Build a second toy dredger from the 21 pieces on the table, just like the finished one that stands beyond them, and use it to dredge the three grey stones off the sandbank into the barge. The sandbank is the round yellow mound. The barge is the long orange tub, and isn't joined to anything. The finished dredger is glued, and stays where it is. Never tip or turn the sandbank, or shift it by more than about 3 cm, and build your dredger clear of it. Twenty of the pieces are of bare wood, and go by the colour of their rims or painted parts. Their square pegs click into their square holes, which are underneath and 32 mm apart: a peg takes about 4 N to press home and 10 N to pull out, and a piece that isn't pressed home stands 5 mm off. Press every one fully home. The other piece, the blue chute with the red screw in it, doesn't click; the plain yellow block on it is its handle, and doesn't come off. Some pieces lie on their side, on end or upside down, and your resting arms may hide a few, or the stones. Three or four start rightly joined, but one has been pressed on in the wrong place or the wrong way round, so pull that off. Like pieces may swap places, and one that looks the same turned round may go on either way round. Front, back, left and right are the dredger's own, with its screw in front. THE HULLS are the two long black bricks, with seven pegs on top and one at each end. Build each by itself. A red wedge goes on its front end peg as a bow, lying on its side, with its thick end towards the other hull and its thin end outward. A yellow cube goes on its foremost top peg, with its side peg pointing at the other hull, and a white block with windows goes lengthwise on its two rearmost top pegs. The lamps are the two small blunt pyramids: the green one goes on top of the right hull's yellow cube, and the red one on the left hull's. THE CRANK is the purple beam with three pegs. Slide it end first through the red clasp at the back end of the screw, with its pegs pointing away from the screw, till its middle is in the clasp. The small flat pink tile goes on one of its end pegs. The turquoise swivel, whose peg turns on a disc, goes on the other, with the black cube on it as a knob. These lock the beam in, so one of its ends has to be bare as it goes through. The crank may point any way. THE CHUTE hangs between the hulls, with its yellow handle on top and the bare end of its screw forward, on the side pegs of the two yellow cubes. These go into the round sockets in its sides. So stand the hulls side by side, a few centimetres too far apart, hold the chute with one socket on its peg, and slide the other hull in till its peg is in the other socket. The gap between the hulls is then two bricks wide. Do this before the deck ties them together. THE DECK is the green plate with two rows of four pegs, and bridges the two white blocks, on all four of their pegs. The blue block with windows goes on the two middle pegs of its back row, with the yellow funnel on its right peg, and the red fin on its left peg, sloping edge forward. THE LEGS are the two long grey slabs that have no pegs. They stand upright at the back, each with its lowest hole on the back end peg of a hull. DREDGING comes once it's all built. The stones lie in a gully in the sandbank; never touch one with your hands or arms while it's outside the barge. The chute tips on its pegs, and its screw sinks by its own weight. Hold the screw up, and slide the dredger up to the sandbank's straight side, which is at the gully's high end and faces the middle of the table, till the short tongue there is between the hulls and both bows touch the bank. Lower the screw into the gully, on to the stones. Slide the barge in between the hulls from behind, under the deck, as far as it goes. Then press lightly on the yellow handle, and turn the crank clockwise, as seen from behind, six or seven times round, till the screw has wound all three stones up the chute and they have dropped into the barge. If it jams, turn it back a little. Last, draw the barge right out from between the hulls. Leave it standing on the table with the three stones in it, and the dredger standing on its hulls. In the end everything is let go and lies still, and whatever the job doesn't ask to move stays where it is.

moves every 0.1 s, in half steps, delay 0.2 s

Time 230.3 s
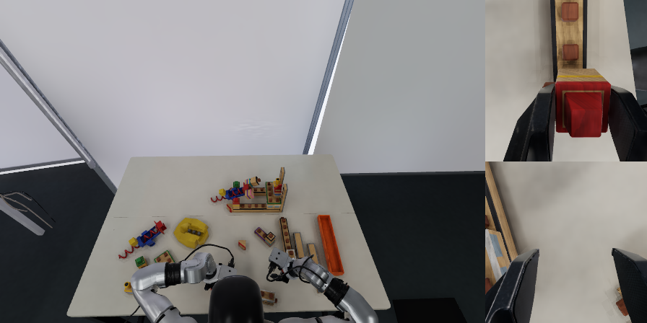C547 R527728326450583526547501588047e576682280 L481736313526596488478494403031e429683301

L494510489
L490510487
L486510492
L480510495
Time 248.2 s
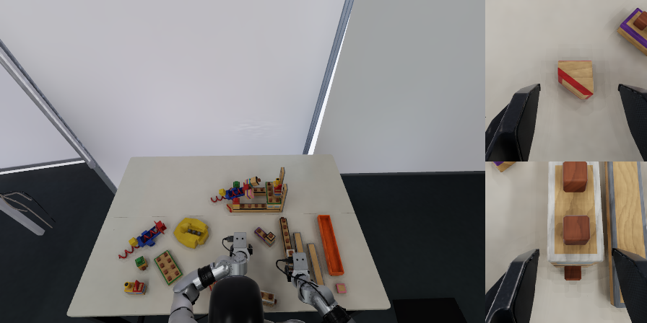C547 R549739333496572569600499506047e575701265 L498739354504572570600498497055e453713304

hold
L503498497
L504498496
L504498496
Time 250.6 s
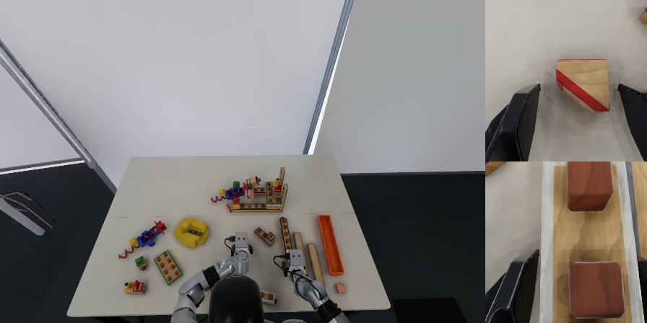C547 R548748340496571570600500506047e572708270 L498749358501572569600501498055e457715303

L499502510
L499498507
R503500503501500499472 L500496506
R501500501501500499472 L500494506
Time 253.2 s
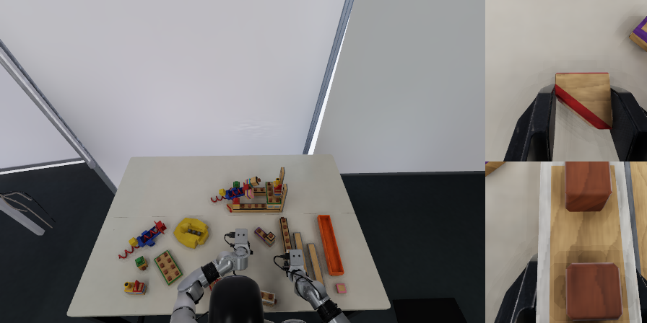C547 R549748340497571571600499506031e571708270 L497745361507570571600499492031e455712304

L507490496527560490490
L504488499525558488490
L501488499523556491490
L496488499523554494490
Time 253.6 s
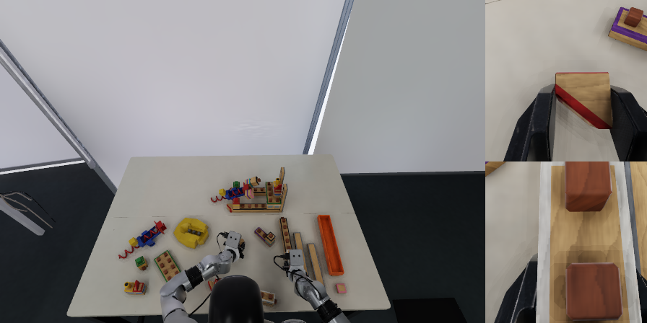C547 R549748340497571571600499506031e572708270 L497744360537558573591495458031e442711301

R500478500 L489490500518554498490
R500456500 L484490502517554503490
R494416503514490503490 L475490500513556510490
R486388509531478505490 L467492499511556514490
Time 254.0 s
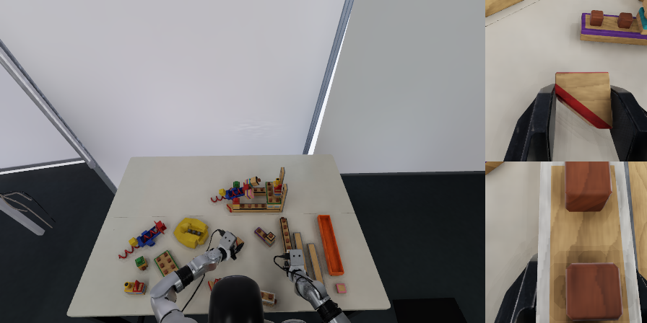C547 R549748340497571570600499506031e572708270 L497743360560549563574496433031e436708299

R476390516545464505490 L448498488504556521490
R465398527555456507490 L435504478500554525490
R461418531554446500490 L413512460496554527490
R456434530548438494490 L399518448492554528490
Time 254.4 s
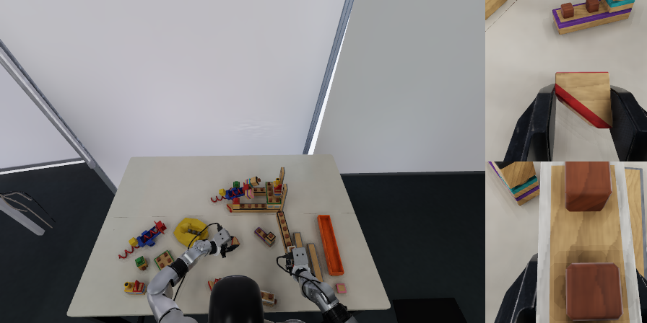C547 R548735339488564576599500516031e575700266 L493741358576550541545503411031e435703301

R451460524532428487490 L399522443489552526490
R446482517520422480490 L403524444489546526490
R448510505503420475490 L423524461492534520490
R452532495490422473490 L446520475494526517490
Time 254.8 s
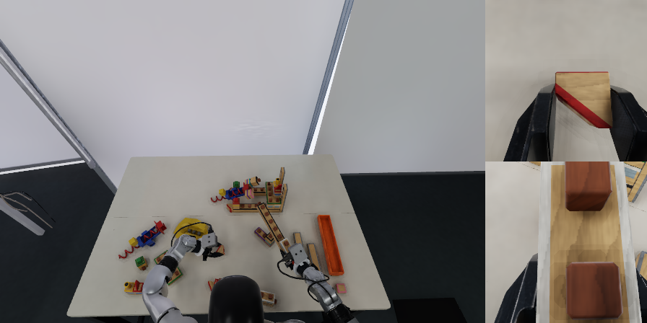C547 R539723345454542578583489555031e575700266 L477744348576564508508502400031e432699301

R464560482477426472490 L467512493497512511490
R474576475470430471490 L480504500500504506490
R487584468466438472490 L487500502
R494582466464444473490 L490498504
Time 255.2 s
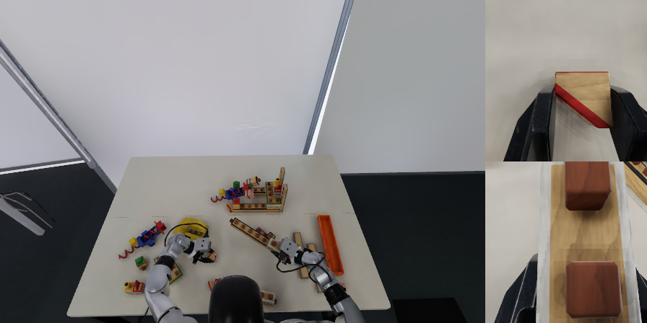C547 R529727345429553546545483588031e574699279 L470748343571570493493498400031e434699302

R500564472470456479490 L490498504
R503550480476466482490 L490500504
R504526490487482490490 L493498504
R503510497494492497490 L494500503
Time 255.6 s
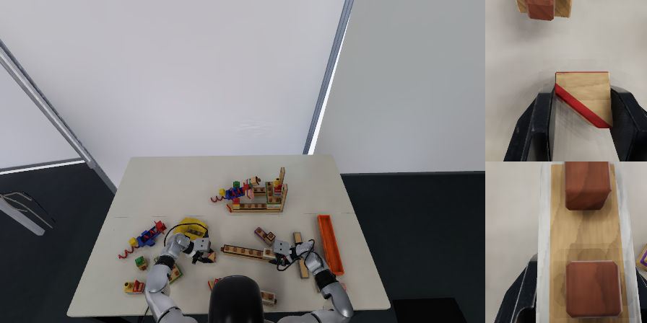C547 R526740341429569511512497599031e569702289 L470748343571570493492498400031e434699302

L496498501
R497492506
R496490507
R494490506
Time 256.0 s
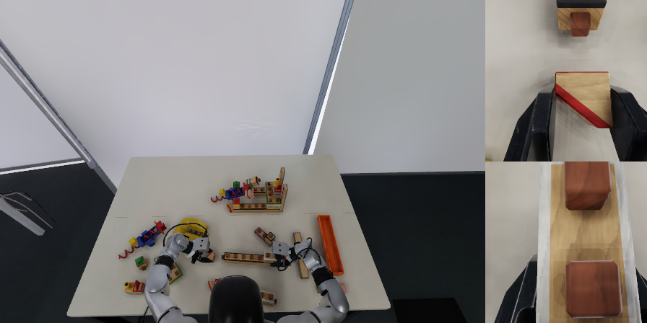C547 R527743339431572503506502600031e568702292 L469748343570571494493498400031e434699302

R496492504
R497494503
R497494503
R497496503
R499496501
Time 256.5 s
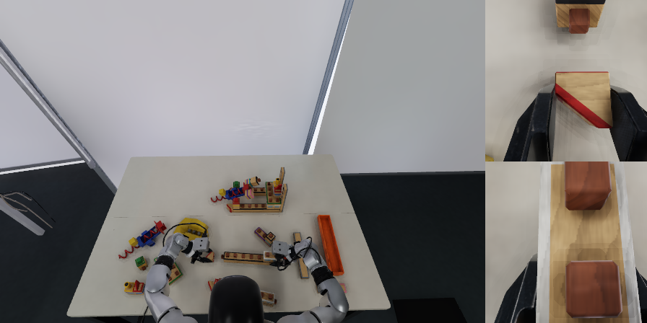C547 R527743340430572503506501600031e568702292 L469748343570571494493498400031e434699302

hold
hold
hold
hold
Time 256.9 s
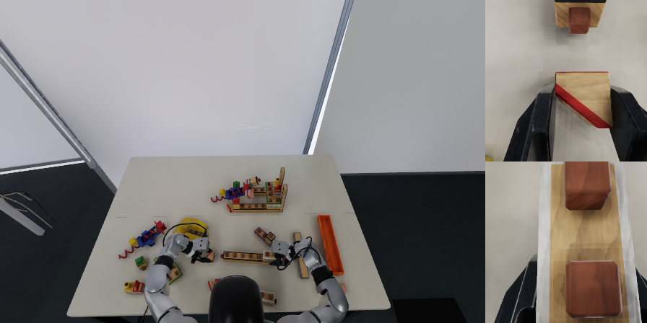C547 R526742340430571503506501600031e567703292 L469748343571571494493498400031e434699302

hold
R500512500 L508504500
R500524500 L517506500
R503532500 L523508500
R504536496500502497490 L525510497
R504532496 L524510498
R501528496 L523510497
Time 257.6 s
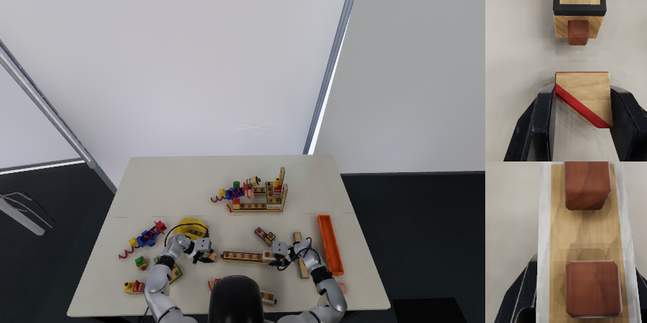C547 R526745340429570504506501600031e567704292 L471748343571571494494498400031e434699302

R504524493497500494490 L514508497
R507524487493500493490 L507504499
R508522486493500493490 L504504499
R506514491496500496490 L504504499
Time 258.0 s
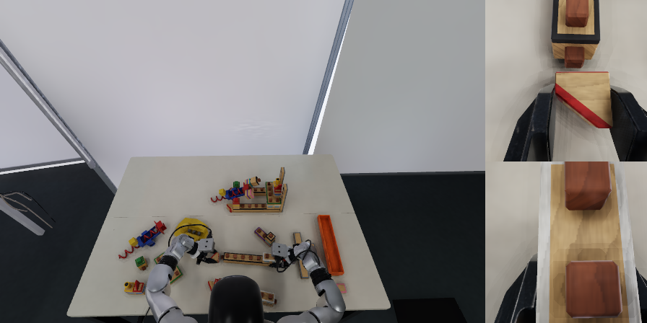C547 R526748340429571505507500600031e566705292 L474749343571570494494498400031e434699302

R501510496499498499490 L503504500
R500506497 L501504499
R500506500
R500508497
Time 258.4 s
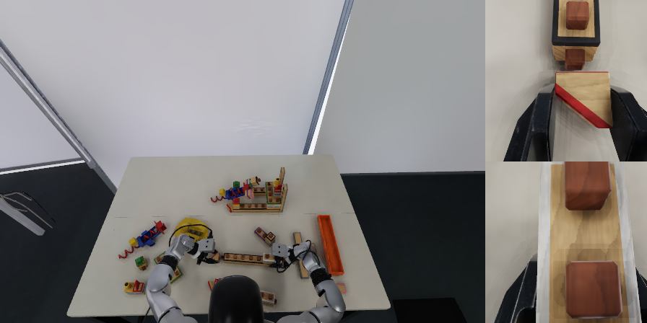C547 R526748340430571505507500600031e566705292 L474749343571570494493498400031e434700302

R500508497
R500508497
R500508497
R500508497
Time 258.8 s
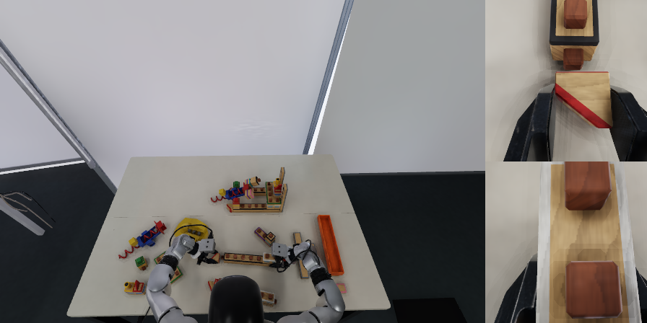C547 R526748340429571504507500600031e566705292 L474750342570571493493498400031e435700302

R500508497
R500506497
R500506497
R499506496
R500506497
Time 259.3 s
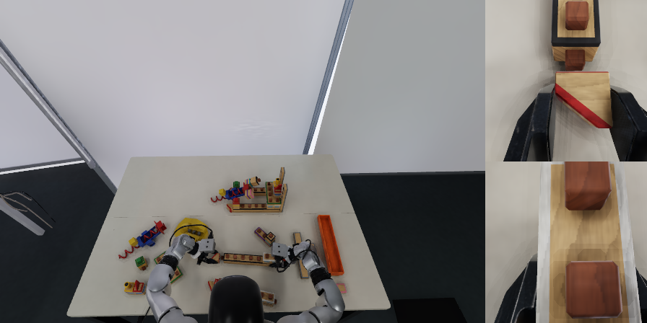C547 R526748340430571504506500600031e566705292 L474750342570571493493498400031e435700302

R500504497
R500504497
R500504497 L504502504
R500504497 L509506506500502500490
R500504497 L509506506
R500504497 L509502503
R500504497 L511502500
R500504497 L513502498
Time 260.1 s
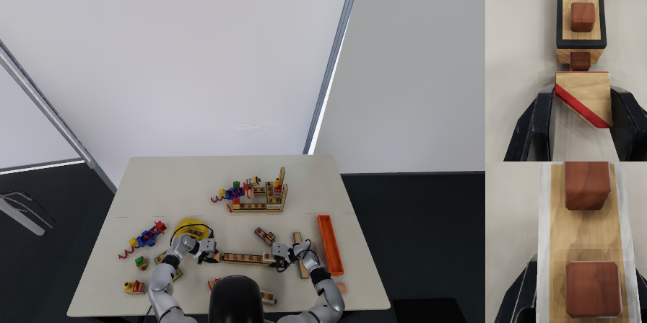C547 R526748340430571504506500600031e566705293 L475750343571570493492498400031e436700303

R500504497 L513502498
R500504497 L516502498
R500504497 L514502497
R500504497 L513502496
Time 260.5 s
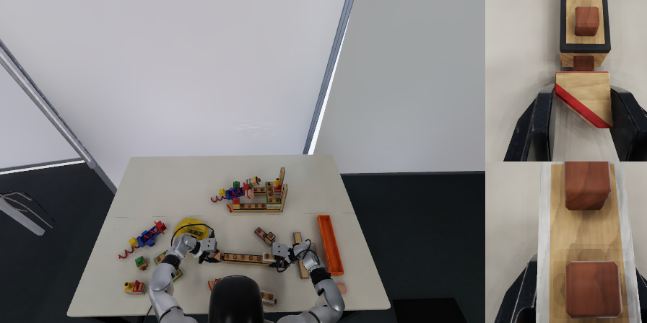C547 R526748340430571504506500600031e566705293 L476750344571570494493499400031e436700303

R500504497 L513502496
R500504497 L511502494
R500504497 L511502494
R500504497 L513502496
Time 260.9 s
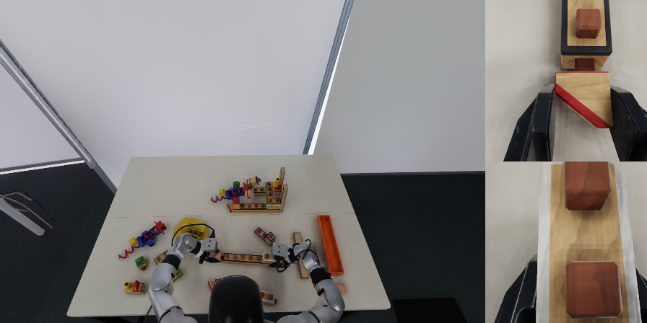C547 R526748340430571504506500600031e566705293 L476750344570571494494499400031e436700303

R500504497 L511502494
R500504497 L510502496
R500504497 L513502496
R500504497 L510502496
R500504497 L508502497
R500504497 L510502496
R500504497 L508500497
R500504497 L510502496
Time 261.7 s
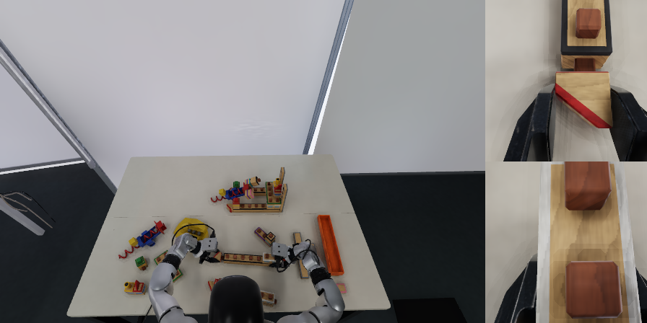C547 R526748340430571504506500600031e566705293 L476750344570571494493499400031e436700303

R500504497 L508502497
R500504497 L508502497
R500504497 L508502497
R500504497 L508502497
R500504497 L508502497
R500504497 L510500496
R500504497 L511498494
R500504497 L511500494
R500504497 L511500491
R500504497 L511502491
R500504497 L513502490499506496490
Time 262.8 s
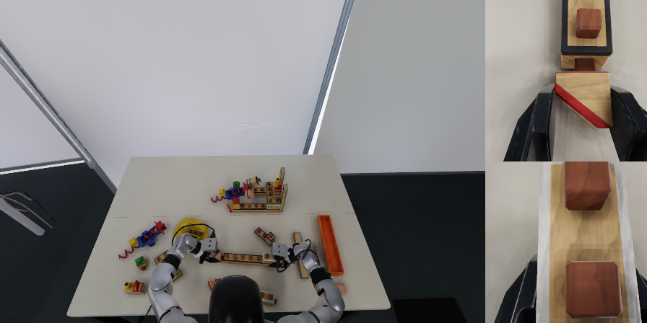C547 R526748340430571504506500600031e566705293 L476750344569572495494498400031e436700303

R500504497 L510502490499506496490
R500504497 L510502490499504496490
R500504497 L511502491
R500504497 L511502491
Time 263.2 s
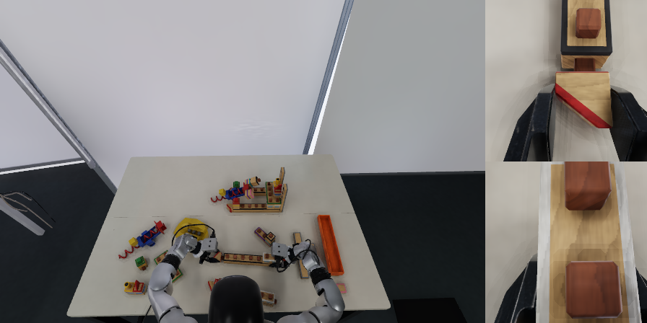C547 R526748340430571504506500600031e566705293 L476750344570572495494499400031e436700303

R500504497 L511502491
R500504497 L511502491
R500504497 L511502491
R500504497 L511502491
R500504497 L511502491
R500504497 L510502490
R500504497 L511502491
R500504497 L511502491
R500504497 L511502491
R500504497 L511502491
R500504497 L511502491
R500504497 L511502491
R500504497 L511502491
R500504497 L506500494
R500504497 L500500497499502499490
R500504497 L494500500
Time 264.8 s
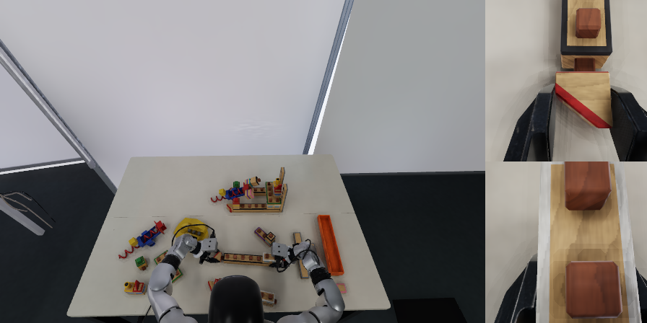C547 R526748340430571504506500600031e566705293 L476750344570572495494499400031e435700303

R500504497
R500504497 L499500496
R500504497 L499500493496498499490
R500504497 L500500492
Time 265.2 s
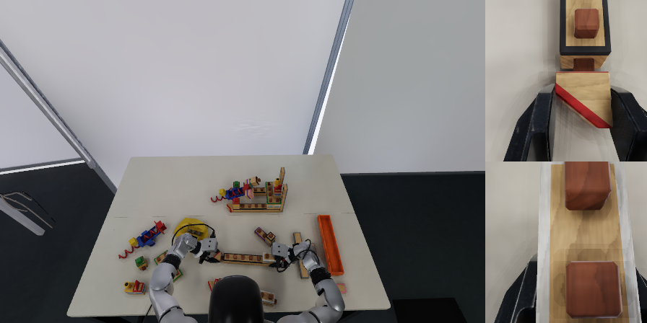C547 R526748340430571504506500600031e566705293 L476750344570571494492499400031e436700303

R500504497 L500500494
R500504497 L500500494
R500504497
R500504497 L496500499
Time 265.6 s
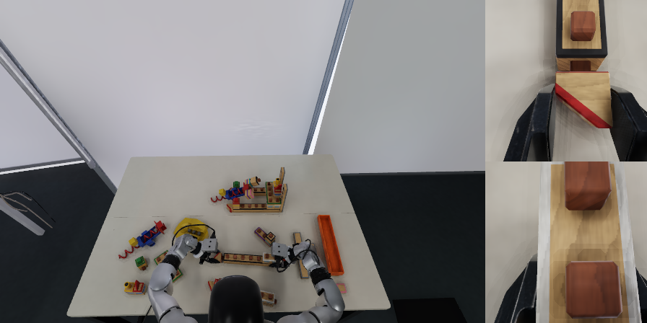C547 R526748340430571504506500600031e566705293 L477750343570571494492498400031e436700303

R500504497 L493500499
R500504497 L494500500
R500504497 L494502500
R500504497 L494502500
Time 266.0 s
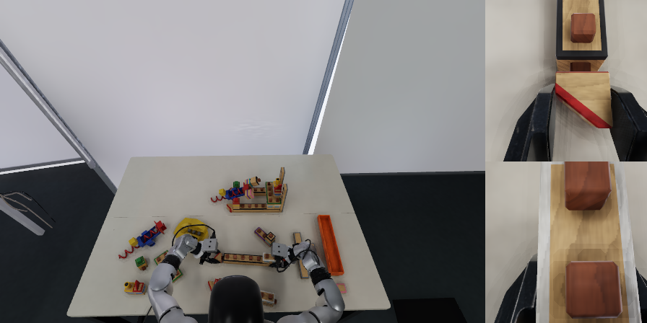C547 R526748340430571504506500600031e566705293 L477750343571571494493498400031e436700303

R500504497 L497500500
R500504497
R501504496
R500504497
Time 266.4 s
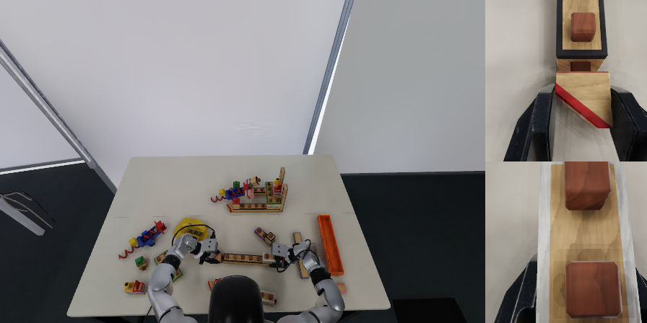C547 R526748340430571504505500600031e566705293 L477750343571570493493498400031e436700303

R500504497
R503504497
R503504497 L503502500
R503504497 L506502500
R500504497500500500490 L511500500
R497502497 L516500498499502499490
R494502497 L518500498
R494500497500500503490 L518498498501504496490
R494500497 L518498498
R496502499 L518498498
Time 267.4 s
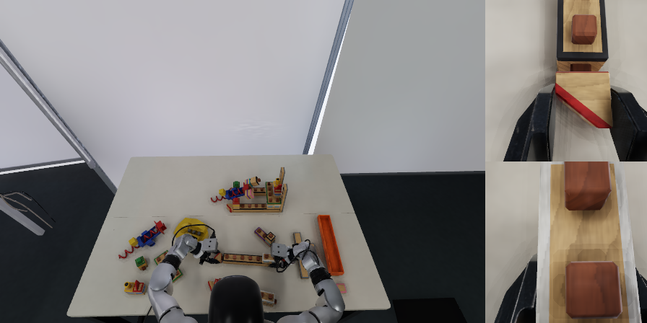C547 R526748340430571504506500600031e566705292 L477750343570571493493497400031e436700303

R497502497 L518498498
R497502497 L518498498
R497502497 L518498498
R497502497 L517498497
R497502497 L517498497
R497502497 L517498497
R497502497 L516498498
R497502497 L516498498
R497502497 L516498498
R497502497 L516498498
R497502497 L516498498
R497502497 L516498498
R497502497 L516498498
R497502497 L516498498
R503510494497500497490 L523498497
R510518490494500494490 L530496498
R499514490496498499490 L541492495501506493490
R487508490497496503490 L552488493501510490490
R477504489499494507490 L565484491503518486490
R466500489499492510490 L578478489504526484490
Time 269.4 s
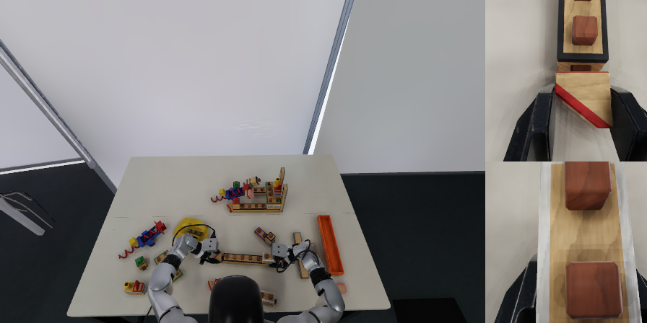C547 R526748340430571504506500600031e566705292 L477750343570571493494496400031e436700303

R467500490500492508490 L573478488504518484490
R469502489500492508490 L571480488506506483490
R500500500500500500490 L500500500500500500490
R500500500 L500500500500500500490
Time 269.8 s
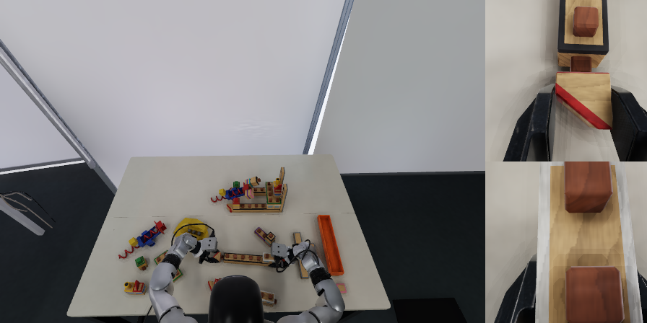C547 R526748340430571505507500600031e566705292 L477750343570571493494496400031e436700304

R496500499 L511498511
R496500499 L509498511
R496500499 L504498510e509502506
R496500499 L509498506
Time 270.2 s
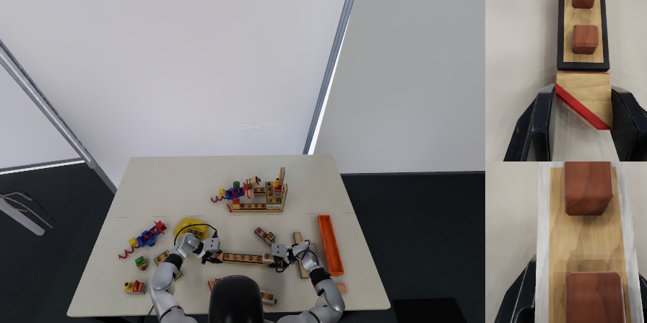C547 R525748340430571504507500600031e566705292 L479750343571570492493495400031e437700304

R496500499 L506498506
R497502497 L500500506501498501490
R500502497 L494502506503496503490
R503502497 L492502506503496506490
